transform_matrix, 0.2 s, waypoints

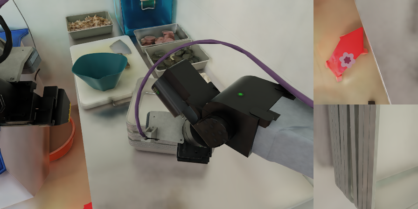R 312 -21 208, 57 0 -82, 82 -8 57, 67. L 271 277 309, 46 -1 -89, 3 -100 3, 93. Camera 20 52 595, 70 1 -71, 1 -100 0
right matrix: 0.070 0.819 0.569 0.312 0.996 -0.084 -0.002 -0.021 0.047 0.567 -0.822 0.208; gripper: 0.067
left matrix: 0.888 0.030 0.458 0.271 0.039 -0.999 -0.012 0.277 0.457 0.028 -0.889 0.309; gripper: 0.093

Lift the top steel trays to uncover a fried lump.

right matrix: 0.074 0.929 0.363 0.335 0.995 -0.092 0.032 0.003 0.063 0.359 -0.931 0.193; gripper: 0.066
